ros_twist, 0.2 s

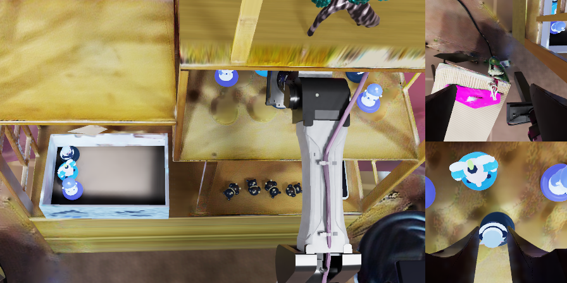R 404 -229 331, 67 1 -74, 1 -100 0, 32. L 280 391 308, 45 -4 -89, -3 -100 3, 87. Camera -110 -6 1166, 43 -10 -90, -3 -100 9

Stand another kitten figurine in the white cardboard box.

right_twist: {linear: {x: 0.008, y: 0.000, z: 0.020}, angular: {x: 0.00, y: -0.07, z: 0.00}}
right_gripper: {position: 0.014}
left_twist: {linear: {x: 0.000, y: 0.000, z: 0.000}, angular: {x: 0.00, y: 0.00, z: 0.00}}
left_gripper: {position: 0.087}
